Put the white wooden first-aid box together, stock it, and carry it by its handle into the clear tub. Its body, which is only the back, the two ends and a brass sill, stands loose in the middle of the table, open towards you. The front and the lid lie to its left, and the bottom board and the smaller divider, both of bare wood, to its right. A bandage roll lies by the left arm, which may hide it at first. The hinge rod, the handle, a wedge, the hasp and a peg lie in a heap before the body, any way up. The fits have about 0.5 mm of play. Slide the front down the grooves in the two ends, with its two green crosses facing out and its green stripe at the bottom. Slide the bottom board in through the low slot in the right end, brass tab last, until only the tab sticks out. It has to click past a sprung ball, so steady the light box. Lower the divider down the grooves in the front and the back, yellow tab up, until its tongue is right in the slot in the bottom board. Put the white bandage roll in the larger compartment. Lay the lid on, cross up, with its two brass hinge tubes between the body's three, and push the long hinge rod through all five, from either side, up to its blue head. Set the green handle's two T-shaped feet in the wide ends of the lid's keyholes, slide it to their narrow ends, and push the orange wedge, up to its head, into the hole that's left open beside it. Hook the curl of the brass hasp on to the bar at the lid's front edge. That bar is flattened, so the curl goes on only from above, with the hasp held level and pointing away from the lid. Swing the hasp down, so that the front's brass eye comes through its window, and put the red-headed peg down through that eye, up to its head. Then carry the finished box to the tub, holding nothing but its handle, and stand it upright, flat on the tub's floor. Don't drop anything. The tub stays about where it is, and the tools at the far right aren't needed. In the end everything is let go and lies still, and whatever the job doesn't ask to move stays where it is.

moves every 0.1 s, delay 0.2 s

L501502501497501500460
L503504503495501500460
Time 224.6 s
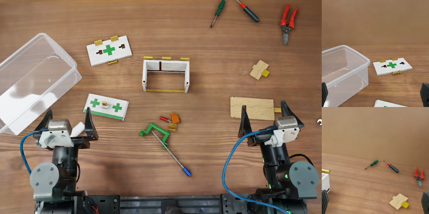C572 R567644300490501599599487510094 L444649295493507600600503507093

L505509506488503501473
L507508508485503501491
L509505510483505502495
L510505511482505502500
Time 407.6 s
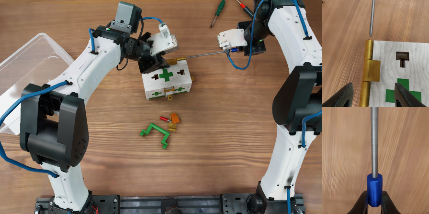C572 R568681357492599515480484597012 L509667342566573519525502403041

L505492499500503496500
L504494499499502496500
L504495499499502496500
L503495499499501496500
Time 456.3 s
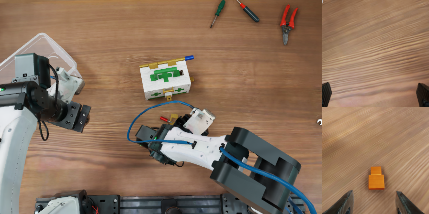C572 R537686300555558560575499433041 L442661295504598517596501471086

R502501501
R504504503
R508510506
R511515507499499500500
R519519507497499497500
R521520507497498495500
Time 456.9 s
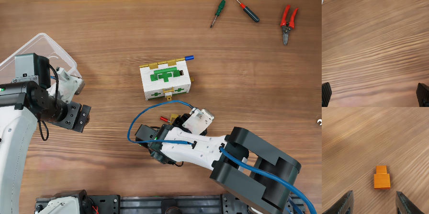C572 R536687302552558562575504434041 L442661295504598517596501471086

R520518505496498494500
R519516503495498493500
R516514501495499494500
R514513500496499494500
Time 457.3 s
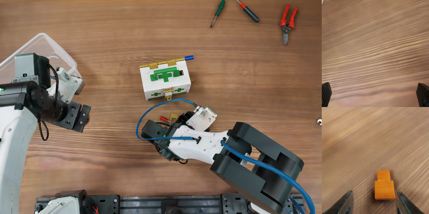C572 R539691305551558563575505435041 L442661295504598517596501471086

R513511498496499495500
R513509498496500495500
R512508497496500495500
R511508498497500496500
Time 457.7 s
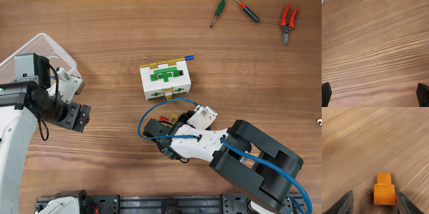C572 R540692305551558563576503436041 L442661295504598517596501471086

R510508498497500496500
R510507498497501497500
R506504498
R503502499
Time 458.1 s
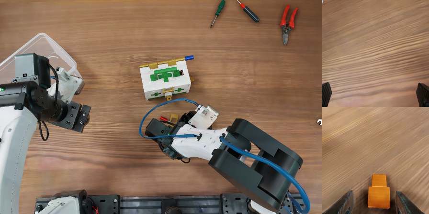C572 R542694305553558562576500435041 L442661295504598517596501471086

R501502499500500500494
R501501499500500500494
R500501499500500500488
R500501499500500500488
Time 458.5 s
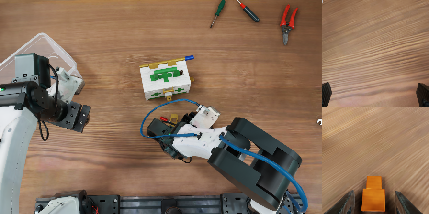C572 R543694305553558562576499435037 L442661295504598517596501471086

R500501499500500500488
R499501499500500500488
R499501499500500500488
R499501499500500501489
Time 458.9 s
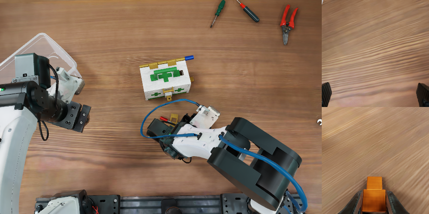C572 R543694305554558562576499435021 L442661295504598517596501471086

R499501499499500501494
R499501499499500501494
R499497499499500501494
R499493499499500501504
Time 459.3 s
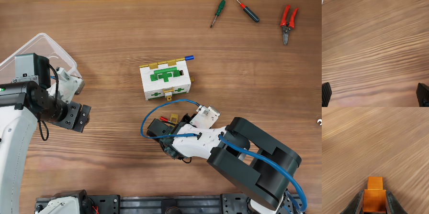C572 R543694305554557562576499435021 L442661295504598517596501471086

R498487500
R498481500
R494474505500501506500
R490468510500502510500
R487460517498504516500
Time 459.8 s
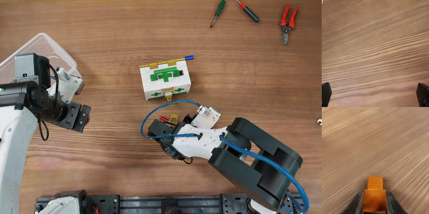C572 R544692303555558559576494435021 L442661295504598517596501471086

R485455521495505520500
R484453523493506523500
R483455522492506525500
R482459521491505525500
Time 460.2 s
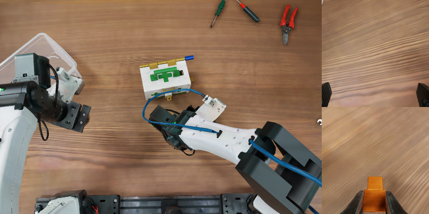C572 R543682307550569552571500430021 L442661295504598517596501471086

R482461519491505526500
R482462519491505526500
R482462519491505527500
R482464519492505527500
